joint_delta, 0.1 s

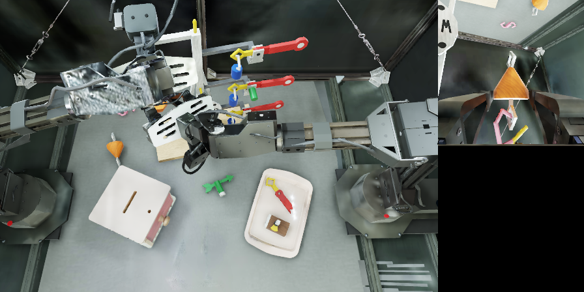R joints -3 14 -5 121 -46 86, 162 95 266, 64 59 -49, -60 78 18, 47. L joints 5 13 -29 44 106 -84, 173 84 338, 66 12 -74, -19 98 -1, 20. Camera -196 -27 821, 42 -2 -91, -2 -100 1

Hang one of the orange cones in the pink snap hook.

R499501501501498499483 L500500500500500500489
